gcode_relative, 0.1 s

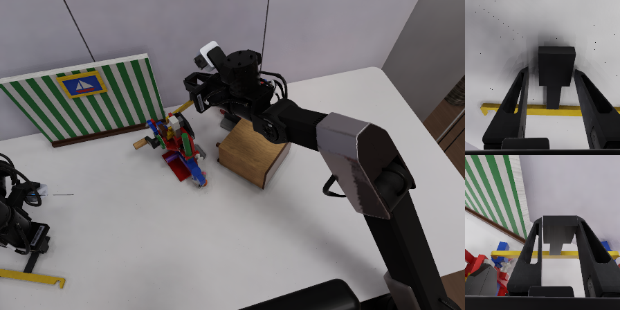R 560 -15 178, 82 51 -27, 52 -85 -2, 28. L 331 388 14, -5 7 -100, -38 -92 -5, 40. Camera 58 25 663, 51 -13 -85, -26 -97 0

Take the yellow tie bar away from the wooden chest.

T1 G91 G1 X0.2 Y-2.0 Z7.8 A0.5 B-1.4 C0.3 S0.5
T2 G91 G1 X0.0 Y0.0 Z0.0 A0.0 B0.0 C0.0 S41.2
